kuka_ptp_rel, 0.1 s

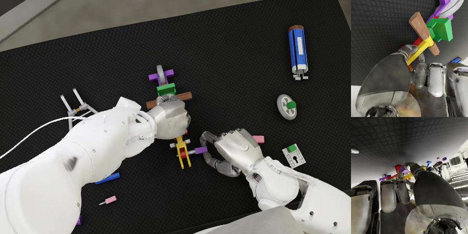R joints 8 -44 43 111 -136 -9 -24, 365 -49 44, 29 50 -82, -95 8 -29, 12, tips -39 -87 192, -38 -106 193, -20 -77 100, 0 -78 94, 18 -84 82. L joints 109 -9 -66 83 -132 -38 -14, 475 12 65, 51 -15 -85, 1 -98 18, 11, tips -40 86 190, -40 106 191, -22 77 101, -3 78 96, 16 84 85. Camera 239 62 940, 25 -6 -97, -24 -97 0

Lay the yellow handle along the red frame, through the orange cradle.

R: PTP_REL {A1 0.51, A2 0.11, A3 0.32, A4 0.29, A5 1.84, A6 2.08, A7 -0.24}
R: GRIP(0.0)
L: GRIP(0.0)
